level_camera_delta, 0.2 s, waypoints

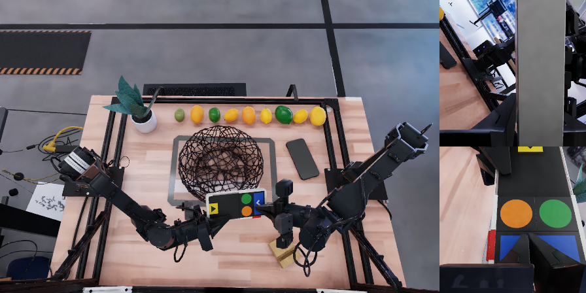R 113 774 155, -83 49 27, -4 -54 84, 0. L 18 789 133, 94 -1 34, 18 -83 -53, 13. Camera 1038, 0 91 41, 100 0 0

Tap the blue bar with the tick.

R501491494501500499500 L500498499500501500487
